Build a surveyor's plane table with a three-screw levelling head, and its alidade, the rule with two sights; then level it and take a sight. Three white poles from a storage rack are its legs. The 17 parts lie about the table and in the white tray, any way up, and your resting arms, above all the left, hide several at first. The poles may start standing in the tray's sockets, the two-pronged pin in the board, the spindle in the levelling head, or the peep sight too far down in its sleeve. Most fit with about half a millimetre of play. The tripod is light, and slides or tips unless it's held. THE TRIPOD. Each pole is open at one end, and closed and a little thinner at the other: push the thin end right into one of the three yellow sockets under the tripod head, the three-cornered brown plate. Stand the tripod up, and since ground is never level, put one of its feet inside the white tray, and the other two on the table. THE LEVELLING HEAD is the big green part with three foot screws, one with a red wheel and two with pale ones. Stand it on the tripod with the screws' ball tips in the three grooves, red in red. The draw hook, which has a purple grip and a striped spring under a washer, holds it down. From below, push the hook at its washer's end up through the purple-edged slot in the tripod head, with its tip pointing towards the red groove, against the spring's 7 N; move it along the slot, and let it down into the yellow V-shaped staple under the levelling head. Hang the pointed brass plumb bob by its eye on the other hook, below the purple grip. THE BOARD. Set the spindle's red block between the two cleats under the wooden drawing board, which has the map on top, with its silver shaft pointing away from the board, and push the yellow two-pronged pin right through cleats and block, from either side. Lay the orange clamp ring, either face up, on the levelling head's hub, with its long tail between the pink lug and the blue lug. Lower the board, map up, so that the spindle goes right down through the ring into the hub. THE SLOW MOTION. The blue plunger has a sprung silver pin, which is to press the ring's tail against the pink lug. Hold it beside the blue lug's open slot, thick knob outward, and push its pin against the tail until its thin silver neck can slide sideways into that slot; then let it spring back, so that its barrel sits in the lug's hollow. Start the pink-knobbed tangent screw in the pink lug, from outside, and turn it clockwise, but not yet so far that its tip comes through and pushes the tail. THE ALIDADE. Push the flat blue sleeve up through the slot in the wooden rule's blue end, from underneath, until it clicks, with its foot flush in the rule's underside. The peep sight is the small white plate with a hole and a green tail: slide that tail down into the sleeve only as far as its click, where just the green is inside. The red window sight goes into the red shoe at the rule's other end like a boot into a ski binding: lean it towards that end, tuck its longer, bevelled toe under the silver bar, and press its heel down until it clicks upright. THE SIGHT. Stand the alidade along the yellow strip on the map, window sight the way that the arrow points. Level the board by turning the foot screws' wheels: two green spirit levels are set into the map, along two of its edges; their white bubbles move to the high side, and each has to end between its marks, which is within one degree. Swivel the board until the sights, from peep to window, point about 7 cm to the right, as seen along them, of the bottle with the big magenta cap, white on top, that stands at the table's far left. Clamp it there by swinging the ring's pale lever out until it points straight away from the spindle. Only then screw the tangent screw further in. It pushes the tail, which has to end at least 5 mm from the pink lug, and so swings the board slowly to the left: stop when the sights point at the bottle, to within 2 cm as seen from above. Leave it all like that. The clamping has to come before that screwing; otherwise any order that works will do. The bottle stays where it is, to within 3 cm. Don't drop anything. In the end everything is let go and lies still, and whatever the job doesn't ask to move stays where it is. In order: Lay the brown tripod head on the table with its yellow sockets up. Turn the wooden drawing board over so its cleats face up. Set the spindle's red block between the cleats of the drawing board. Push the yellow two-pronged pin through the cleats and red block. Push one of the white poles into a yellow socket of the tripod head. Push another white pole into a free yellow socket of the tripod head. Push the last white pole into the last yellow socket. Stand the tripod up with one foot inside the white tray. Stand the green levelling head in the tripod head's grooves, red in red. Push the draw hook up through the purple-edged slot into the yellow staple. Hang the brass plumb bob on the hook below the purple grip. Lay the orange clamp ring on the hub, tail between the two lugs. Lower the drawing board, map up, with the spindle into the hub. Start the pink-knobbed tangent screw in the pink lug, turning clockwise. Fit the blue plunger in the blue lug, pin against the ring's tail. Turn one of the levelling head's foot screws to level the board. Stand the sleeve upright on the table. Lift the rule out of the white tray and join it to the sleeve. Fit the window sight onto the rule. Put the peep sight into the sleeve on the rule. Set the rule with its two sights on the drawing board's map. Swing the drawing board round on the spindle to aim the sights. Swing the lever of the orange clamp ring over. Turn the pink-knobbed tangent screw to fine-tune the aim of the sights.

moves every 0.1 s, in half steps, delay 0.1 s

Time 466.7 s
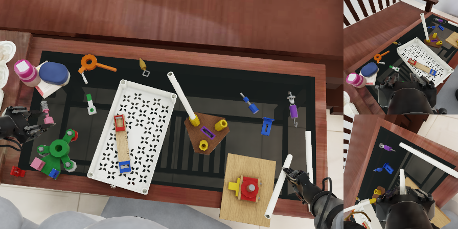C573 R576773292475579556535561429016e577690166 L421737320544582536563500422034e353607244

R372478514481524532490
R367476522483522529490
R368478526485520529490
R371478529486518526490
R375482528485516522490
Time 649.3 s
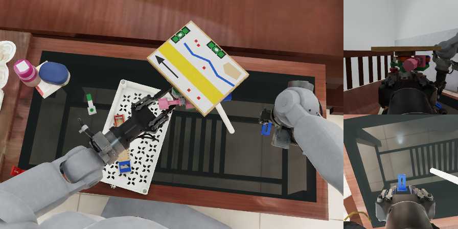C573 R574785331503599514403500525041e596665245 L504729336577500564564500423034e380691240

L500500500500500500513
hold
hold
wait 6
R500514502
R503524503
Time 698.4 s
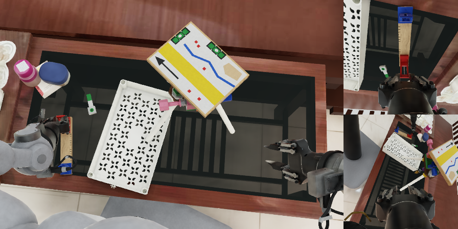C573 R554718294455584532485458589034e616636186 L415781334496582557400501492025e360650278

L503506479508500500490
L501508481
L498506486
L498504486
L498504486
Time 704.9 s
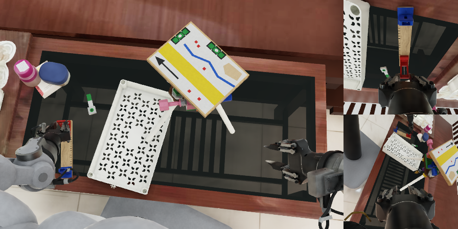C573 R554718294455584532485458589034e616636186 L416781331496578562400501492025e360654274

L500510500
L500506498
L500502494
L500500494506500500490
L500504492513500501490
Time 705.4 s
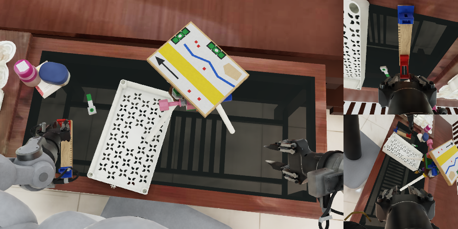C573 R554718294455584532485458589034e616636186 L416781332496577564400501492025e360655274

L499512488513500501490
L495514489511500501490
L496512491511498501490e502534460
L496514491513498503490e504540451
L494514491506498500490
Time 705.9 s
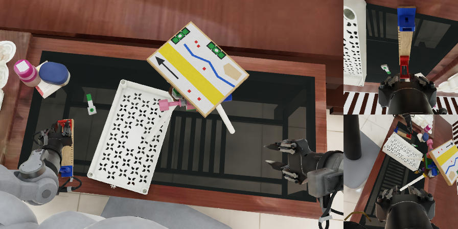C573 R554718294455584532485458589034e616636186 L417781331495568573400501493025e361660269

L494514491
L494508491
L493502489
L495504489
L496510491
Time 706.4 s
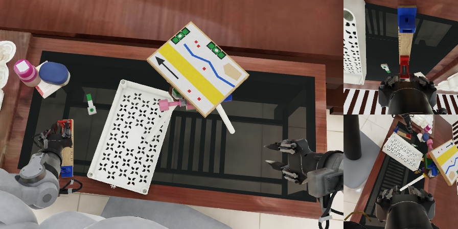C573 R554718294455584532485458589034e616636186 L416781331495566575400502492025e361662266

L497512495
L497514495
L500500500500500500490
hold
L500500498
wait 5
L500500500500500500516
L500500500500500500516
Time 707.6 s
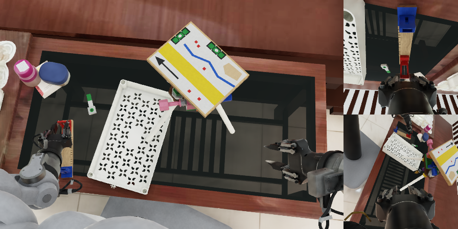C573 R554718294455584532485458589034e616636186 L416781331495566575400502492026e361662266

L500500500500500500513
hold
hold
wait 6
L501474471
L504448443500500498500
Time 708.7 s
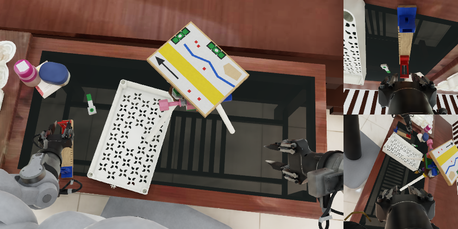C573 R554718294455584532485458589034e616636186 L416780330495566575400502492039e361660266

L514452457491492471500
L517462485484482446500e474416503
L510462514486474446500e476426488
L507472513483468449500
L512478515481466449500
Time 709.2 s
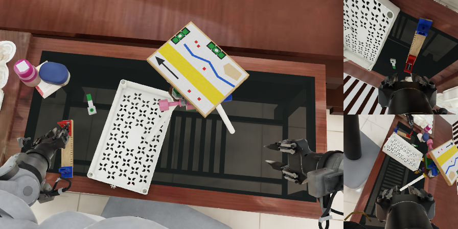C573 R554718294455584532485458589034e616636186 L419770324509574567410535474039e356645266

L513482517482464453500
L512486515483460457500e489490457
L512490514481458457500e486508431
L508492514479452458500
L509494520480452462500
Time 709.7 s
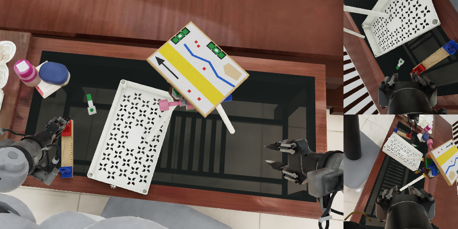C573 R554718294455584532485458589034e616636186 L423768327519580557448557437039e354640260

L513496519480450464500
L511498520480450464500
L514500521481448466500
L510504522479446468500e520572435
L516504523482444470500e530580439
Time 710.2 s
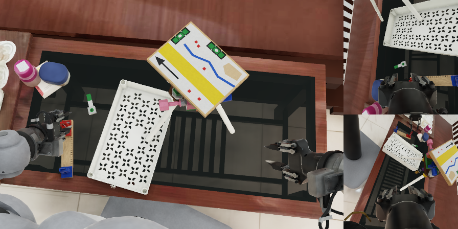C573 R554718294455584532485458589034e616636186 L427768329522585549503549413040e355651245

L512504524482442472500
L516508521482444472500
L514510523483442473500
L516514521485440475500
L516514523486440477500
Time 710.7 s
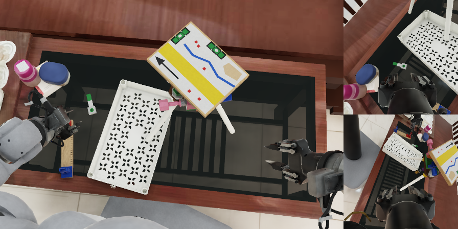C573 R554718294455584532485458589034e616636186 L430771333519588544559526424040e364671233

L514520513485442481500e484488583
L509524512486438485500e506518556
L515530509488436485500
L519530512492438484500
L519534512497438486500e579590471
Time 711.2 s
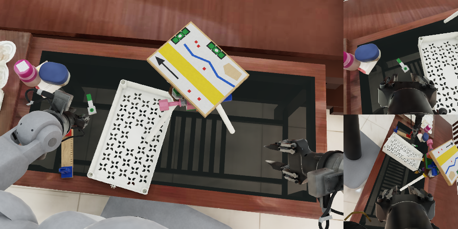C573 R554718294455584532485458589034e616636186 L432776337508590542594506468040e369679241

L517532516499438490500e583582479
L519532510500450492500
L517530508503460495500
L511528503504466499500e538530511
L511526503502470500500e526520520
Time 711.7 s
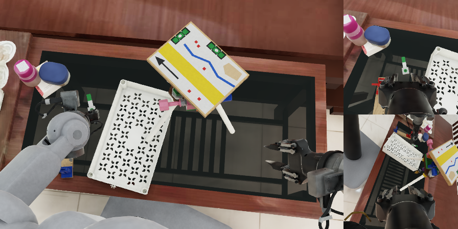C573 R554718294455584532485458589034e616636186 L434784339493589544599500516040e388697235

L507516502500486502500
L508506500
L504502499
hold
hold
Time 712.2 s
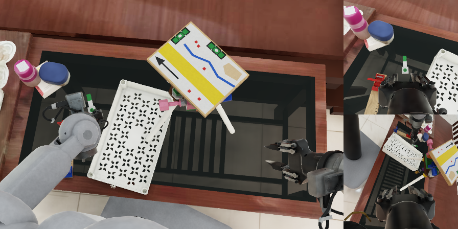C573 R554718294455584532485458589034e616636186 L435786339489589544597500525040e391699237

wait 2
L500512508
L499522513
L499524513
L501520510502500500500e491496521
L501510506e487494520
L497508503
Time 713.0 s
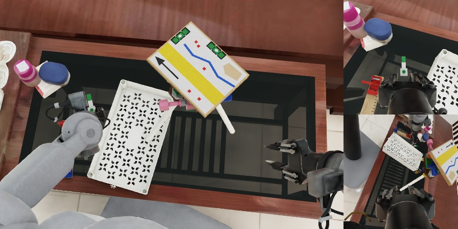C573 R554718294455584532485458589034e616636186 L436791342489589545597499526040e391700240

L500510506
L498514507
L498512509
L498510507
L499506504e495496514
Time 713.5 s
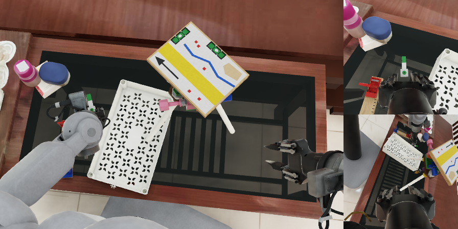C573 R554718294455584532485458589034e616636186 L435793343489589545597500525040e391700242

Le492496510
hold
hold
L498500500500498500461
L498500500500498500461
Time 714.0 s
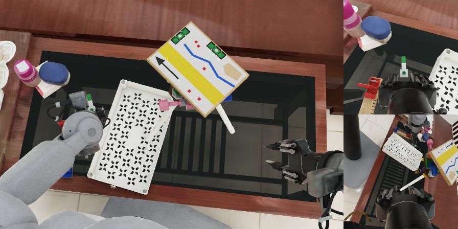C573 R554718294455584532485458589034e616636186 L435794344489589545597500525033e390699243

L500500500500500500474
L500500500500500500478
L500500500500500500478
L500500500500500500478
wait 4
L500460498500504500490
L500420498500508502490
L496430491501534506490
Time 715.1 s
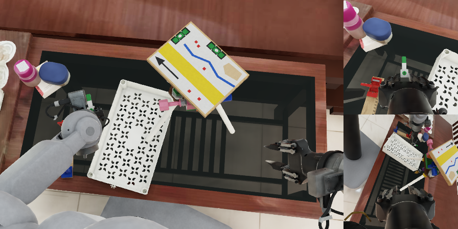C573 R554718294455584532485458589034e616636186 L435789343489589544597500524023e387696244

L495464474500560508490
L483484459500566516490e389386549
L485486456503566518490e403378564
L487486458505568519490
L486488454507568521490
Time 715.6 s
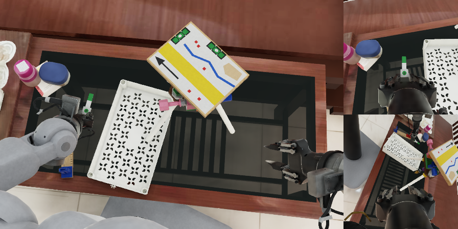C573 R554718294455584532485458589034e616636186 L433780338504587549595511472023e366674253

L488488452510566522490
L487490450510564524490
L489490449513562526490
L488488452515560527490
L489488449516558529490
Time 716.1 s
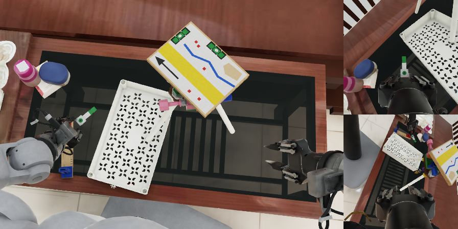C573 R554718294455584532485458589034e616636186 L430775329516582554559536428023e357652265

L488488452518556530490
L487488450519554534490
L485488450520552536490
L489486451522548538490
L488488454523548540490
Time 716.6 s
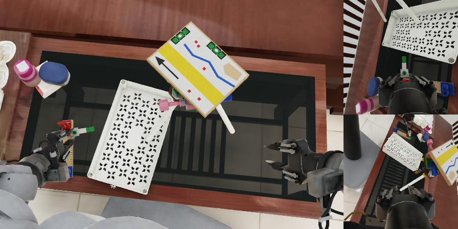C573 R554718294455584532485458589034e616636186 L427771319520576561502562422023e356643269

L491488451521544542490
L478486456525540547490
L498494469512522524490
L452484475521522542490e490516292
L441482470527528555490e510510307
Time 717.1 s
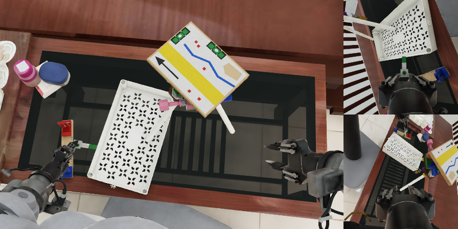C573 R554718294455584532485458589034e616636186 L430768310521571568457569441023e355648252

L458480463528532561490e529516323
L464480458528534567490e537516346
L466480457529534573490e538516375
L470480454528532575490e539516401
L474482455526528576490e542520407
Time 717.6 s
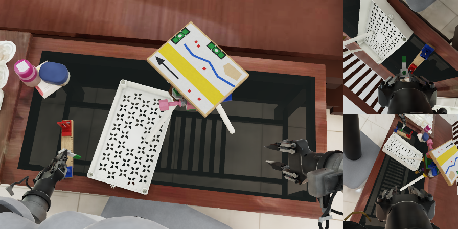C573 R554718294455584532485458589034e616636186 L423764303509562578417548472023e360651219

L480484454523526575490e553520402
L483490459516518564490e556520405
L485496465511512551490e552516423
L493518479504504524490
L493538489500500508490
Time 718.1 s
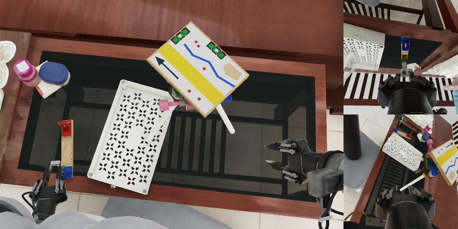C573 R554718294455584532485458589034e616636186 L419762295495550586400502493023e370656200

L498526499
L500508500e510506491
Le508500490
hold
hold
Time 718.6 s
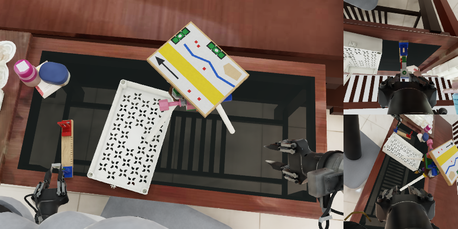C573 R554718294455584532485458589034e616636186 L419766294494550586400500493023e373659198

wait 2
L501500498502500500490
L501502496504500499490
L499506496
L501508498
L502508501e520506480
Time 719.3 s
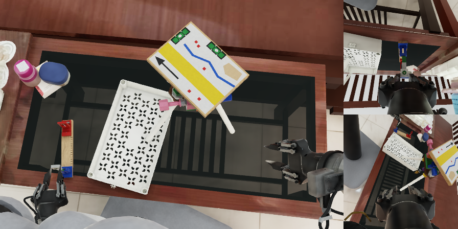C573 R554718294455584532485458589034e616636186 L418766294493549587400500493023e374660197

L502512501e523508476
L496516499
L498516499
L500510502
L502512500
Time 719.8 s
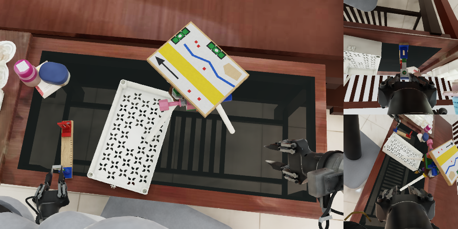C573 R554718294455584532485458589034e616636186 L419769294494548587400500493023e378662195

L502516500e517510487
L502514500e517510485
L498506500
hold
hold
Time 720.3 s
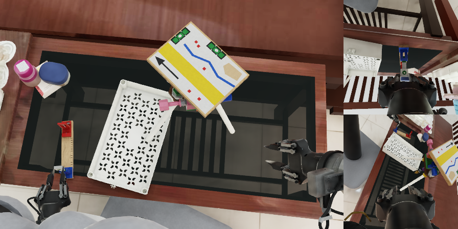C573 R554718294455584532485458589034e616636186 L419771294494548587400500493023e380663193

hold
L498504500
L500506500
L500506500
L500506500
L500504500
hold
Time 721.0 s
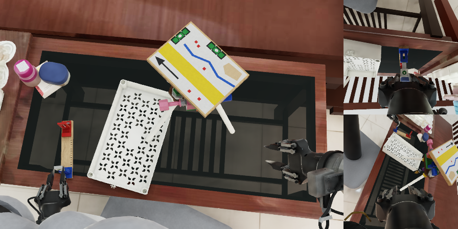C573 R554718294455584532485458589034e616636186 L419773294494548587400500493023e380664193

hold
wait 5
L502500500500500500514
L502500500500500500514
L500500500500500500512
hold
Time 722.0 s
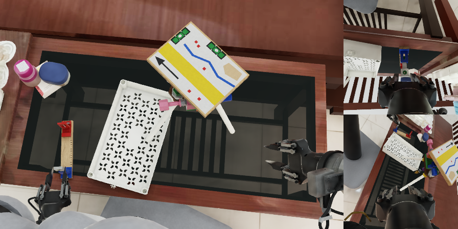C573 R554718294455584532485458589034e616636186 L419773294494548587400500493035e380664193

hold
hold
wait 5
L497478472498500499514
L491456442496500499514
L455450487479502499509
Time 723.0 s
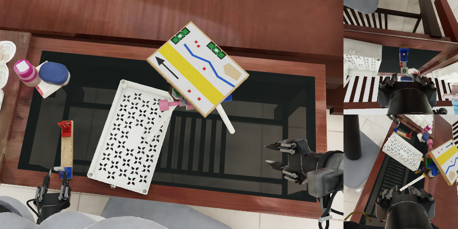C573 R554718294455584532485458589034e616636186 L418770290494549587400501493045e378660194

L426454548462502497500
L437456599454504497500e403412605
L457476598443504496500e421436617
L483494595443504494500
L502512588443506494500
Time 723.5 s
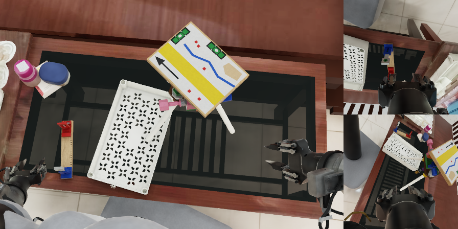C573 R554718294455584532485458589034e616636186 L403767300495584555400500492050e360642214

L526536576445504496500
L536556569448502497500
L548560543460502498500
L545554530475502500500e520550617
L548550502481502497500e520536584
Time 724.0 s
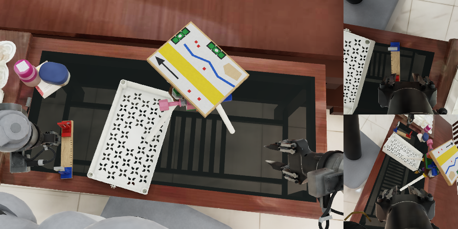C573 R554718294455584532485458589034e616636186 L411778312500599510400501493050e356656249

L535540501485502500500
L522524496492500500500
L511508501e505506513
Le499494511
hold
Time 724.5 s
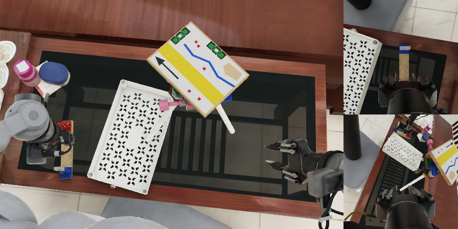C573 R554718294455584532485458589034e616636186 L417785312501600502400501494050e360663259

hold
hold
L502514500
L502526500
L501528498e505502519
L500522500e501492527
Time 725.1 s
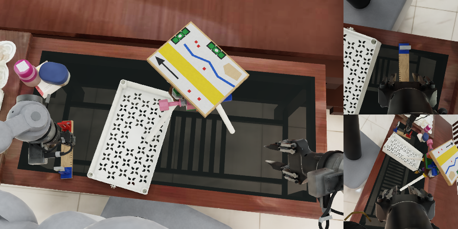C573 R554718294455584532485458589034e616636186 L418788312501600502400501494050e361664259

L497512503
L498512500500500498500
L500512500
L497516497e502498514
L501516498e503498518
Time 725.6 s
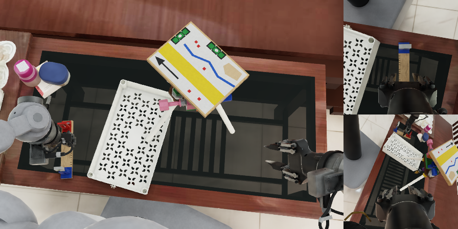C573 R554718294455584532485458589034e616636186 L418792313502600502400502494050e361664263

L498512500
L498506500
hold
hold
hold
L500502500500500500460
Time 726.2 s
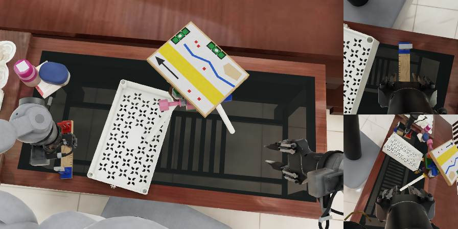C573 R554718294455584532485458589034e616636186 L417794313502600501400502494050e362664264

L502502500500500500460
L502500500500500500463
L502500500500500500467
L502500500500500500467
L502500500500500500467
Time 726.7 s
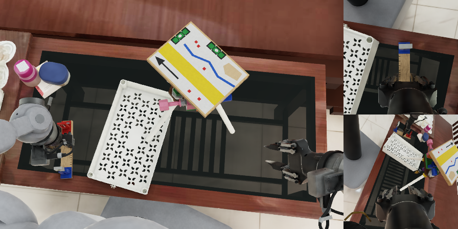C573 R554718294455584532485458589034e616636186 L417794313501600501400502494034e361663265

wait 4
L502460500
L502422500
L508388508500500502490
L517376508500496502490e481378556
L537372515502492500490e492376566
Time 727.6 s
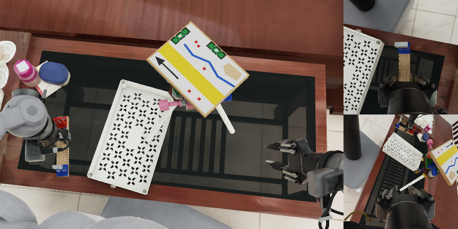C573 R554718294455584532485458589034e616636186 L419777313501600501400501491034e358650270

L543376516500492502490
L556380517500490500490
L559382522502488500490e523402558
L562384525502486501490
L567384528502486501490
